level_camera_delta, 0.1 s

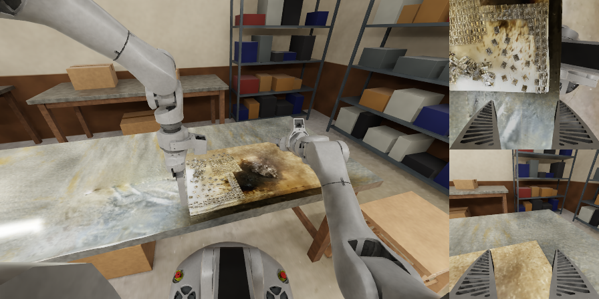R 275 436 753, 2 42 90, 100 -2 -2, 119. L -148 468 459, 0 100 0, 25 0 -97, 119. Base. Camera 547, 0 55 84, 100 0 0

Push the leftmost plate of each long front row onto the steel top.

R500500500500500500499 L504506492501501499454 B500500500
